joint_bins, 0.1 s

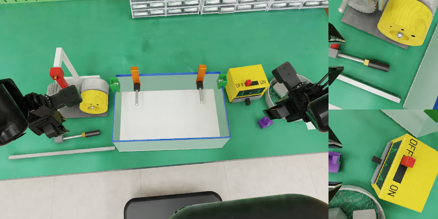R joints -14 -45 17 -106 -19 82 27, 461 -360 101, 34 10 -94, 44 -89 6, 54. L joints -100 59 -133 -95 46 36 -32, 463 369 117, 13 -9 -99, -93 -36 -8, 36. Camera 151 58 862, 41 -4 -91, -10 -99 0

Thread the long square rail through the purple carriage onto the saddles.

128 135 120 129 128 135 124 131 128 129 122 131 116 118 120 85
